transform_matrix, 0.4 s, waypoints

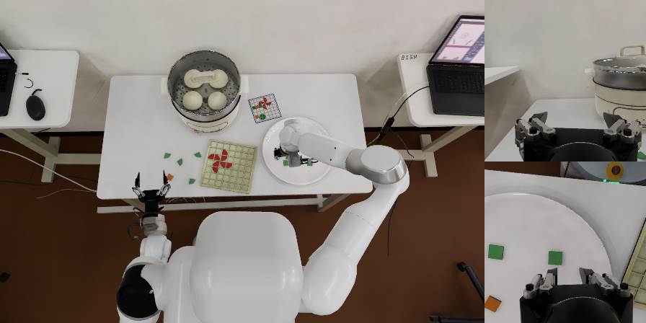R 491 -194 48, 6 1 -100, -12 99 0, 37. L 380 319 194, 97 15 -18, 14 -99 -8, 90. Camera 49 -21 1396, 30 0 -95, 2 -100 1
right matrix: -0.990 -0.123 0.064 0.491 -0.123 0.992 0.011 -0.194 -0.065 0.003 -0.998 0.048; gripper: 0.037
left matrix: 0.188 0.136 0.973 0.380 -0.058 -0.987 0.149 0.319 0.981 -0.084 -0.177 0.194; gripper: 0.090

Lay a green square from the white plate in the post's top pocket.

right matrix: -0.998 -0.043 0.052 0.491 -0.043 0.999 0.003 -0.216 -0.052 0.001 -0.999 0.033
